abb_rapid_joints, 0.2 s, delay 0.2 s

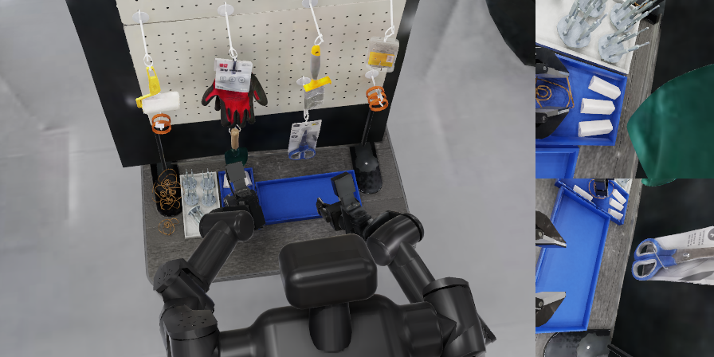R joints -1 -18 19 -118 -32 58 -21, 471 -127 152, 73 19 -66, 25 -97 1, 51. L joints -37 12 -55 -55 73 19 47, 573 114 27, 60 13 -79, 21 -98 0, 33. Camera -262 144 1761, 45 -6 -89, -14 -99 0
T_ROB_R: MoveAbsJ [-0.8,-17.9,18.7,-118.0,-32.2,58.3,-20.9], vmax, fine, tool0;
T_ROB_R: g_MoveTo 50.9;
T_ROB_L: MoveAbsJ [-37.4,11.6,-55.4,-54.6,72.9,18.9,47.5], vmax, fine, tool0;
T_ROB_L: g_MoveTo 33.1;

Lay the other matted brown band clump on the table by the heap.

T_ROB_R: g_MoveTo 50.3;
T_ROB_L: MoveAbsJ [-36.8,20.1,-55.5,-71.7,80.3,22.6,57.1], vmax, fine, tool0;
T_ROB_L: g_MoveTo 0.0;
